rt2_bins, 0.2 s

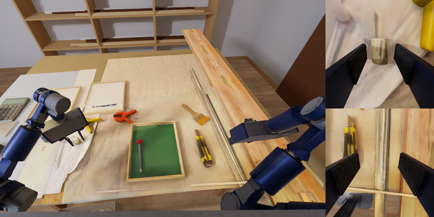R 448 -293 139, 37 4 -93, 12 -99 0, 60. L 534 409 21, 11 9 -99, 63 -77 0, 43. Base. Head 0 46. Camera 117 -3 640, 71 0 -70, 0 -100 -1

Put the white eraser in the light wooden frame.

0 128 128 128 128 128 128 82 128 128 126 128 128 128 124 128 128 128 128 128
